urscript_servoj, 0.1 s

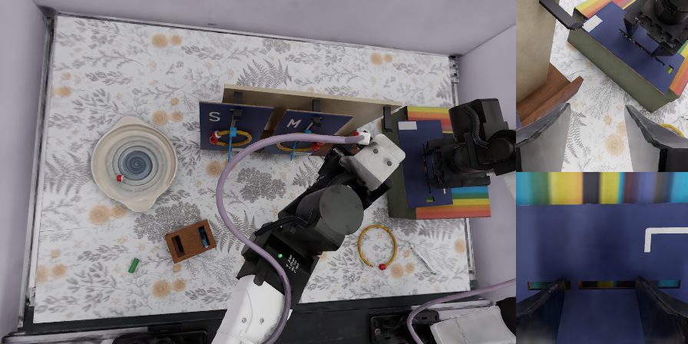R joints 6 121 110 -81 31 92, 408 -319 128, 4 -52 -85, -100 -7 0, 56. L joints -37 97 73 12 18 -16, 381 -57 259, 57 -80 -20, -73 -60 33, 44. Camera 315 218 702, 12 -19 -97, -1 -98 19
servoj([0.1018, 2.1190, 1.9256, -1.4071, 0.5472, 1.6108]) # right
rq_move(100) # right
servoj([-0.6478, 1.6986, 1.2768, 0.2158, 0.3144, -0.2874]) # left
rq_move(136) # left

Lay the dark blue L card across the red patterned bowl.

servoj([0.1021, 2.1274, 1.9394, -1.4116, 0.5286, 1.6072]) # right
rq_move(99) # right
rq_move(133) # left
